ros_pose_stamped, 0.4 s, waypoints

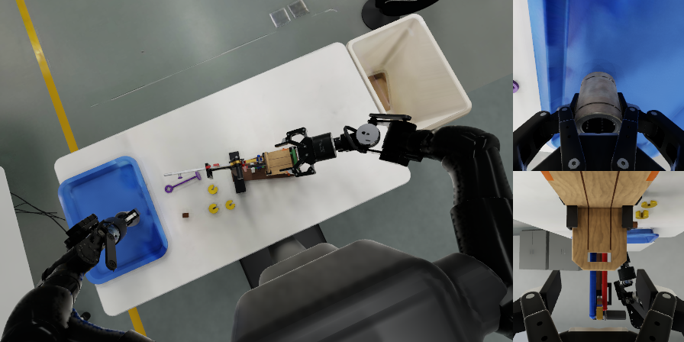R 338 -60 146, 15 90 -40, -99 16 -1, 75. L 327 476 54, 24 7 -97, -29 96 -1, 53. Camera 235 51 926, 11 -4 -99, -33 -94 0
right_pose: {position: {x: 0.3383, y: -0.0602, z: 0.1457}, orientation: {x: -0.546, y: 0.636, z: 0.352, w: 0.417}}
right_gripper: {position: 0.0746}
left_pose: {position: {x: 0.3268, y: 0.4763, z: 0.0539}, orientation: {x: -0.146, y: 0.981, z: 0.015, w: 0.125}}
left_gripper: {position: 0.0531}

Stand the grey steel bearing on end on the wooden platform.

right_pose: {position: {x: 0.3382, y: -0.0603, z: 0.1456}, orientation: {x: -0.546, y: 0.636, z: 0.352, w: 0.417}}
right_gripper: {position: 0.0756}
left_pose: {position: {x: 0.3278, y: 0.4783, z: 0.0819}, orientation: {x: -0.150, y: 0.980, z: 0.019, w: 0.127}}
left_gripper: {position: 0.0117}
